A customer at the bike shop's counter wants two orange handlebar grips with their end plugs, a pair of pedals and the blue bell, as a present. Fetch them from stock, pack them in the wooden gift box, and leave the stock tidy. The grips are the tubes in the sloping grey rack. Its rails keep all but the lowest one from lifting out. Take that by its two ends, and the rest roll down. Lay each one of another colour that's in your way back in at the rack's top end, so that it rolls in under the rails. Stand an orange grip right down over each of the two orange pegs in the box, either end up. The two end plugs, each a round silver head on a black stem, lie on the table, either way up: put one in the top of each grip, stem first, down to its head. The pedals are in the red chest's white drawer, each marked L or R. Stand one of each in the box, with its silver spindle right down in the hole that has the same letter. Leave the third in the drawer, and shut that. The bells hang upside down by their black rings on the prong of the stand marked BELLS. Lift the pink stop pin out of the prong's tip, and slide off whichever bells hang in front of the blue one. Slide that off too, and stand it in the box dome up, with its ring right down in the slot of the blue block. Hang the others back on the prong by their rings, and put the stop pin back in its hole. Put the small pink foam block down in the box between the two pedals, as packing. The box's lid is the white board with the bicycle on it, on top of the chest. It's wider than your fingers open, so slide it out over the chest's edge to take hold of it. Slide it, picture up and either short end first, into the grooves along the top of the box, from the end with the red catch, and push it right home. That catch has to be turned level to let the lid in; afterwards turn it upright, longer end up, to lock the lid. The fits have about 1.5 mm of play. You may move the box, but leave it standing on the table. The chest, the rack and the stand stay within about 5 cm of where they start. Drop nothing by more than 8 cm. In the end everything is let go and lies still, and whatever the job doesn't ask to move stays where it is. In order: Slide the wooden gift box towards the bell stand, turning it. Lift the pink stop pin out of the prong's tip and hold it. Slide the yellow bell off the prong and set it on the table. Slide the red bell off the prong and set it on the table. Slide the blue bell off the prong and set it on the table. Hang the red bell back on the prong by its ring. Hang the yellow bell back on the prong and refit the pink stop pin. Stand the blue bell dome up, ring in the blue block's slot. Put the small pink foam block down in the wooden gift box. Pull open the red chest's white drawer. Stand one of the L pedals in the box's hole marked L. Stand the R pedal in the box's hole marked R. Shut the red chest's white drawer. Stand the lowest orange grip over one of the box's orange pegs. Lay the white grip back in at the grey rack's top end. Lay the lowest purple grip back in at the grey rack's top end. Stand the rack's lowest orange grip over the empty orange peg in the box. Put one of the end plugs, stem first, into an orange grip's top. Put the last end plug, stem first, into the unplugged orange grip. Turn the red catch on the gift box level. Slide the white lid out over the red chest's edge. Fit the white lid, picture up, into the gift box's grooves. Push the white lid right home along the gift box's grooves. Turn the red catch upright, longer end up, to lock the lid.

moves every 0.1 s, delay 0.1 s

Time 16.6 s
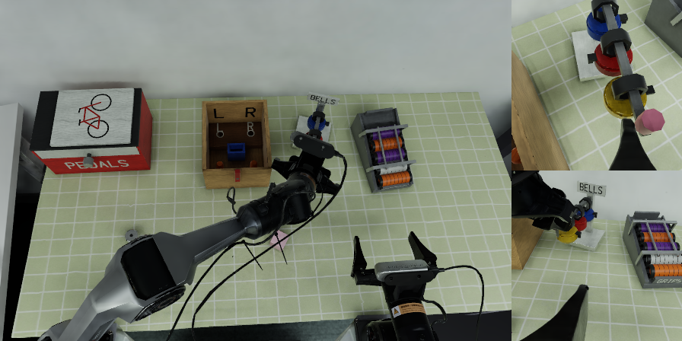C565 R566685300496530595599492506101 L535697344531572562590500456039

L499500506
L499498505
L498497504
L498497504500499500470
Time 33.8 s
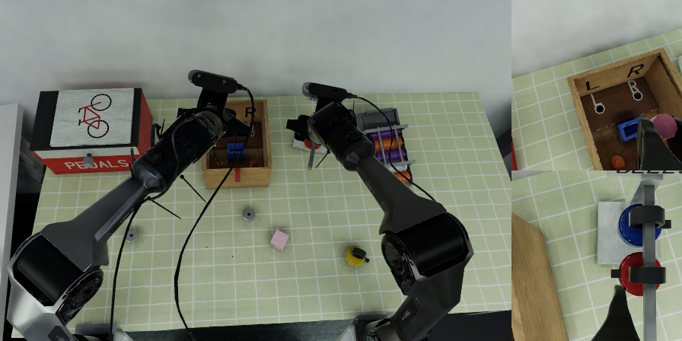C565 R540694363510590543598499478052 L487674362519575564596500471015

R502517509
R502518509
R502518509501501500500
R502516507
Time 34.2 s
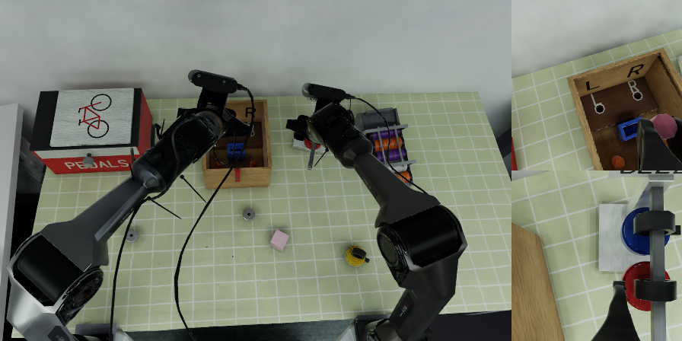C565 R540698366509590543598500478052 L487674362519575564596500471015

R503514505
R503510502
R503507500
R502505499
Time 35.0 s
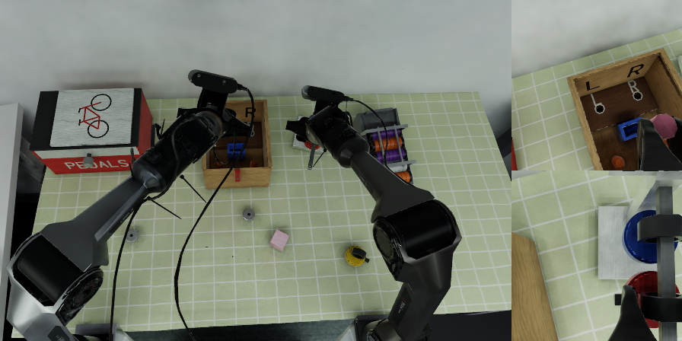C565 R541703368510590543598500478035 L487674362519575564596500471015

R500501499500500500490
R500501499500500500490
R500501499499500500490
R499498497
R499494494
R496495486
R494497477
R493498471
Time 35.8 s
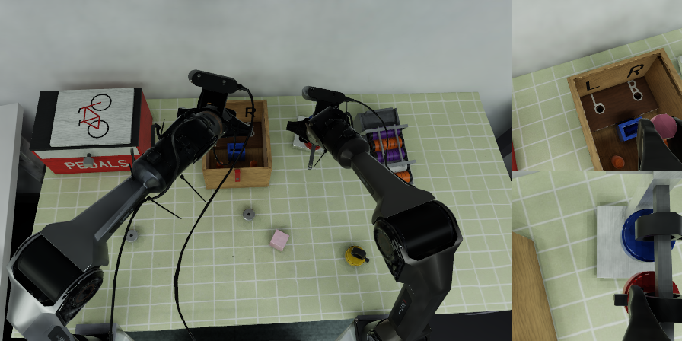C565 R541702368510589544598500478030 L487674362519575564596500471015

R492498470
R492498472
R492498473
R492498473
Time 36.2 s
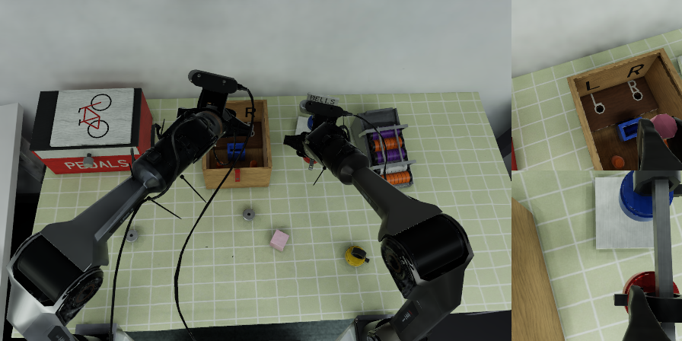C565 R539703357511590542597499477030 L487674362519575564596500471015

R492498472
R492497472
R492497473500499500490
R491497473
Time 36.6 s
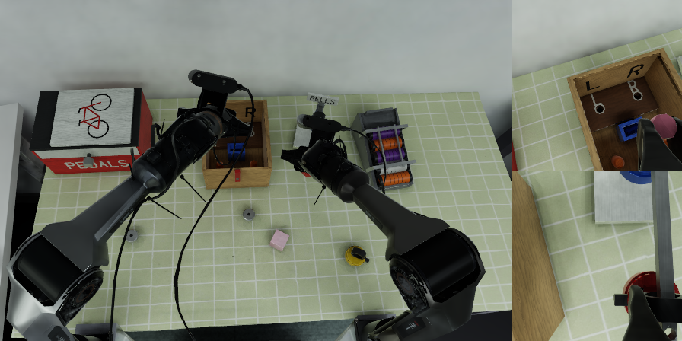C565 R537703349511590542597499477030 L487674362519575564596500471015

R491498473
R493497478
R495497482
R496497484
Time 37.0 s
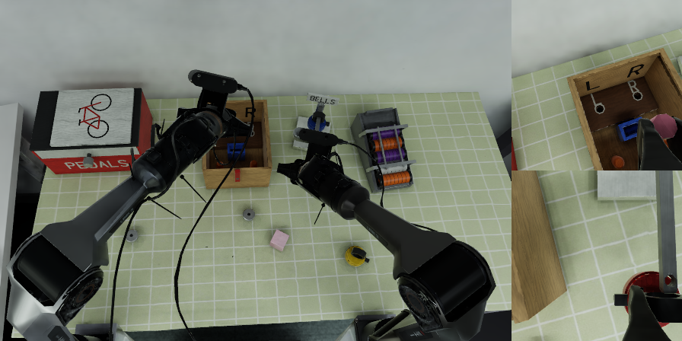C565 R535703341510590542598499478030 L487674362519575564596500471015

R497497484
R512499485501503499490
R527501487502506499490
R538505489502508499490
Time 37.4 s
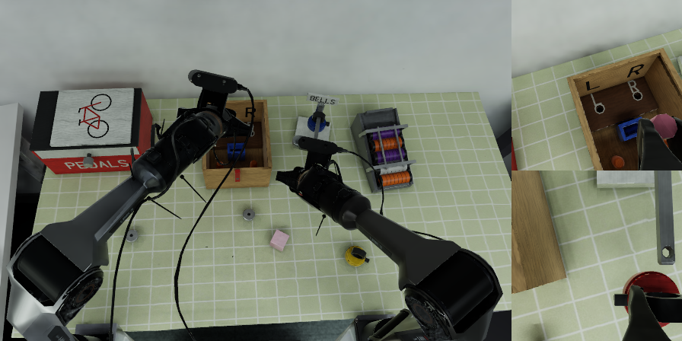C565 R534703337510590543597500478030 L487674362519575564596500471015

R543507493502509499490
R542508495503509500490
R536516499502508501490
R530524503500507501490
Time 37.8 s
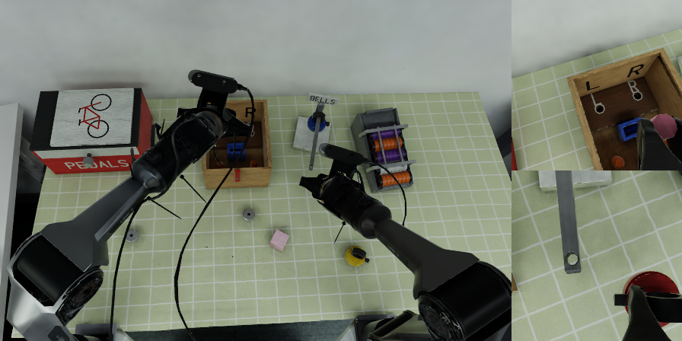C565 R548706334516589542595498468030 L487674362519575564596500471015

R518519504500504501490
R510521503
R505522502499501500490
R503521501
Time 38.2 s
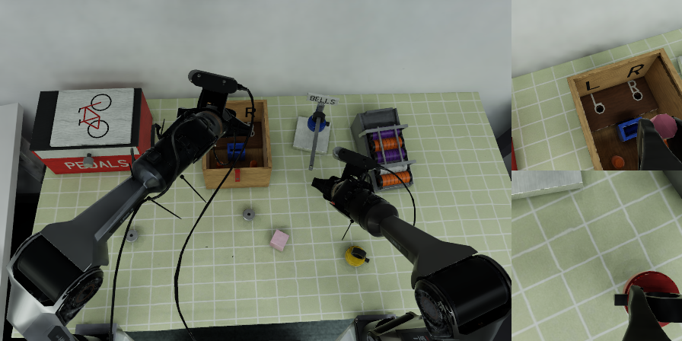C565 R556713335518590541592499462030 L487674362519575564596500471015

R501518501
R501511500
R500506500
R501504498
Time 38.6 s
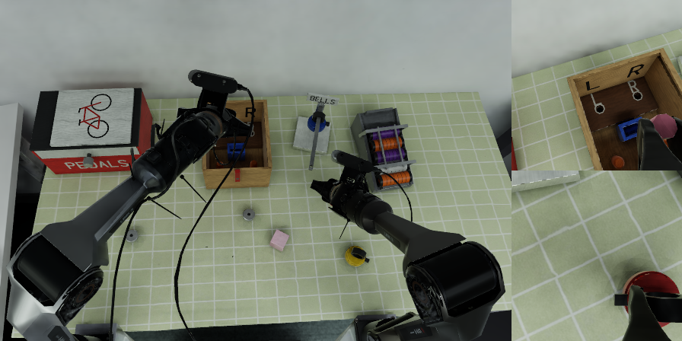C565 R556718336518590541592499461030 L487674362519575564596500471015

R501504497
R501504497499500500524
R501504497499500500524
R501503497499500500517
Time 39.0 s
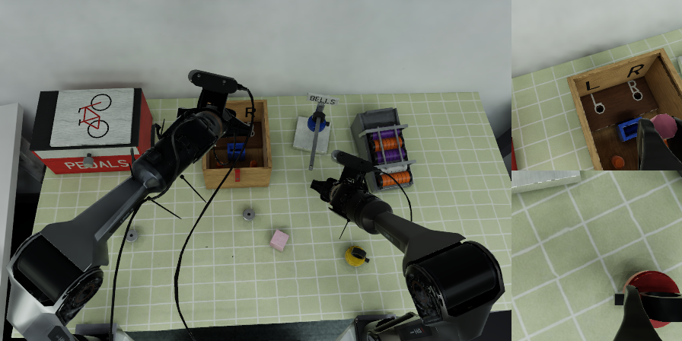C565 R556718336517589541592500461036 L487674362519575564596500471015

R501503497
R501502497
R501502498
R501502498
R499492493
R497481488
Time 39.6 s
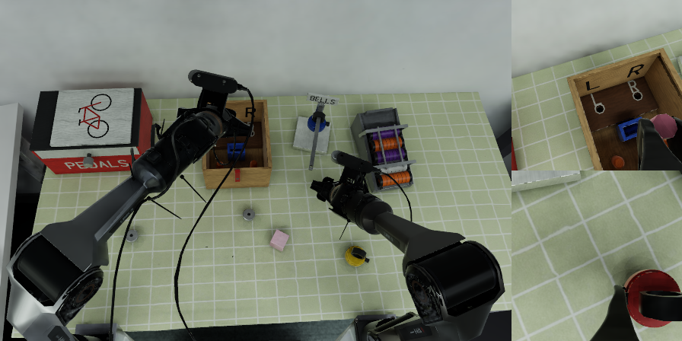C565 R556718336517590541592500461053 L487674362519575564596500471015

R494466493500500499500
R492455500501500498500
R489450518503499498500
R487448532504498498500
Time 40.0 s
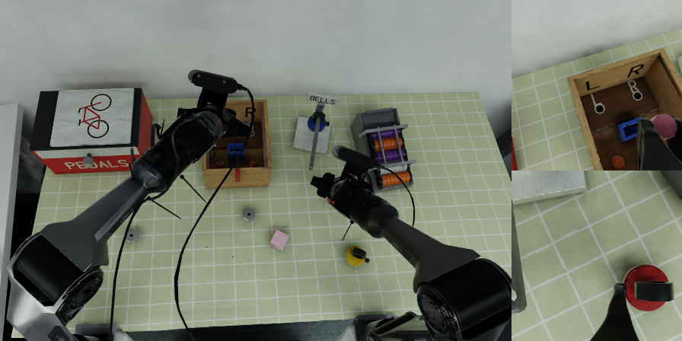C565 R554708336517589543592501461053 L487674362519575564596500471015

R486453542503496499500
R485459547501495499500
R486473544499494499500
R490482541498494499500
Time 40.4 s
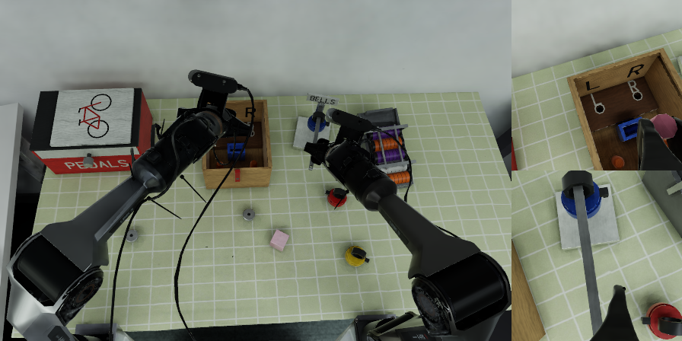C565 R549693351516586548594502465053 L487674362519575564596500471015

R492488537498495499500
R493494534497495499500
R494499530497495500500
R495501525497495500500
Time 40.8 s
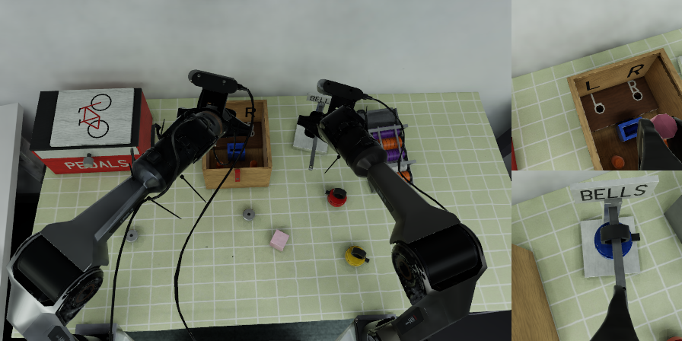C565 R545689364513587548596501471053 L487674362519575564596500471015

R496502518497496500500
R497503514497497500500
R497503511497498500500
R498504510497498500500
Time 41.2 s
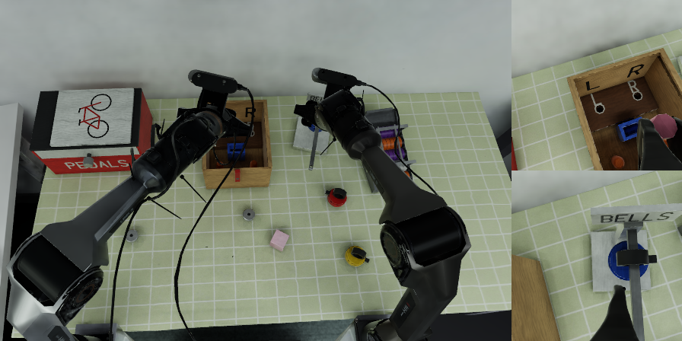C565 R544691371511588547597501475053 L487674362519575564596500471015

R498504508497498500500
R498503507
R498501504
R498502504
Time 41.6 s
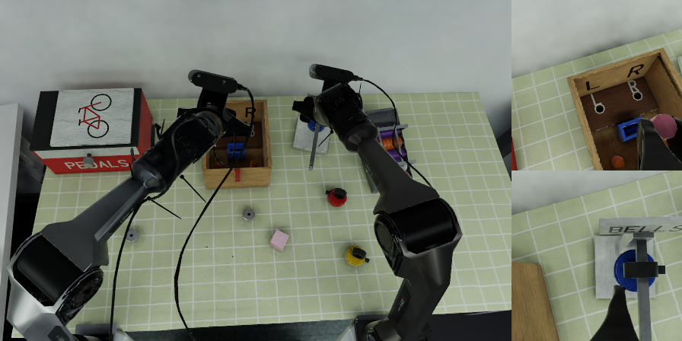C565 R543692374511589545597500477053 L487674362519575564596500471015

R498503504498499500500
R498503504
R499502502
hold
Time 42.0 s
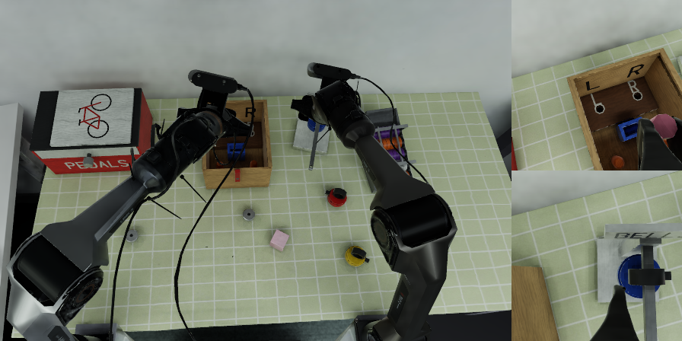C565 R543694376510589544597500477053 L487674362519575564596500471015

hold
R499498499
R499498499
hold
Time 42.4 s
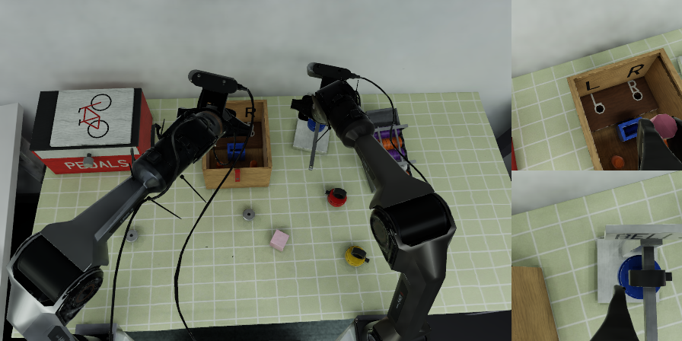C565 R543694376510589544597500478053 L487674362519575564596500471015

hold
hold
R500505502
R501510505499499500500
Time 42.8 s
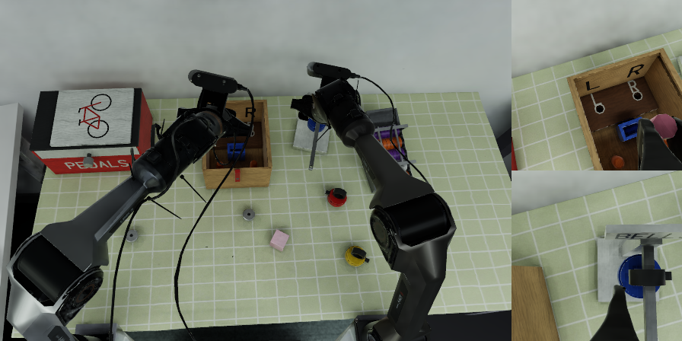C565 R543694376510589544597500478053 L487674362519575564596500471015

R502515507
R501515508
R500510508
R499507507502498500500
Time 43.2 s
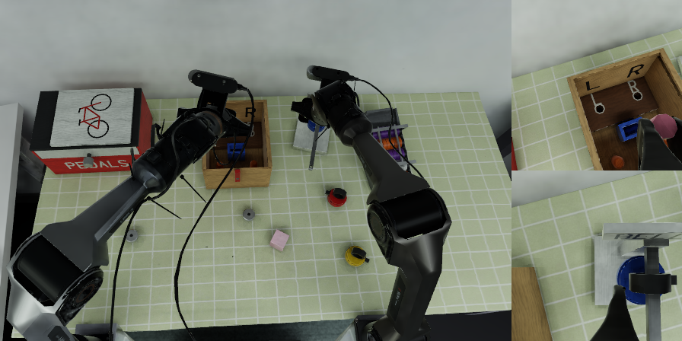C565 R544698377511590541598499478053 L487674362519575564596500471015

R500506507
R500507507
R501508506
R500508506
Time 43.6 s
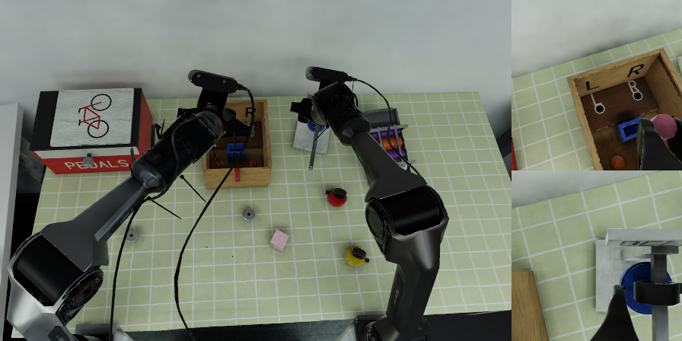C565 R544701379510590542598499479053 L487674362519575564596500471015

R500508506
R500505505
R500502504
R500500503
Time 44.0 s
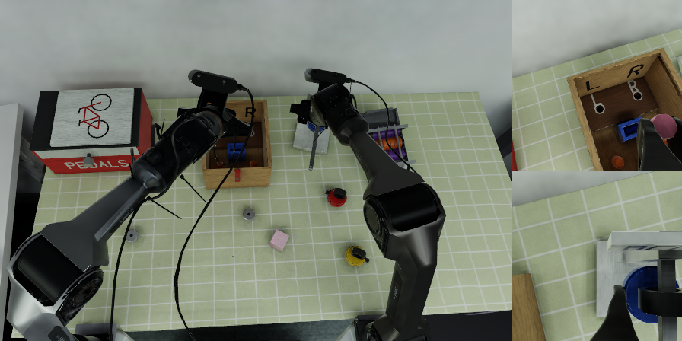C565 R544703379510590542598499479053 L487674362519575564596500471015

R500499503
R500499503
R500499503
R500499503
R500500502
hold
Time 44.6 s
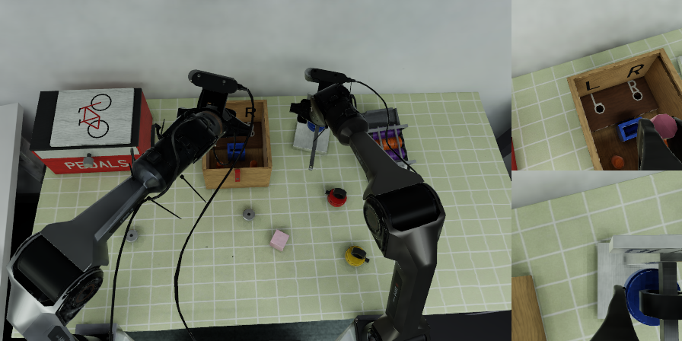C565 R543703380510590542598499479053 L487674362519575564596500471015

hold
hold
R501501499
hold
R501501499500500500466
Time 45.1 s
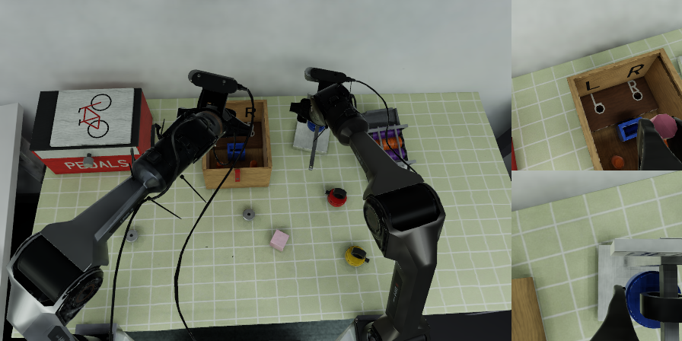C565 R543703380510590543598499480053 L487674362519575564596500471015

R501501499500500500466
R501500499500500500479
R500500499500500500490
R500500499500500500490
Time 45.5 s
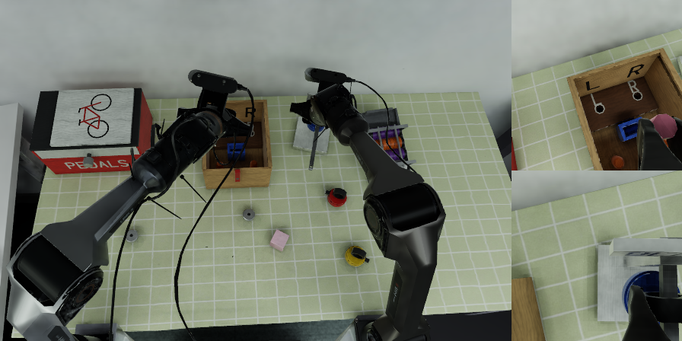C565 R544703380510590543598499480030 L487674362519575564596500471014

R500500499500500500490
R499496496
R499493492
R497494483
R494495476
R492497471
R491498470
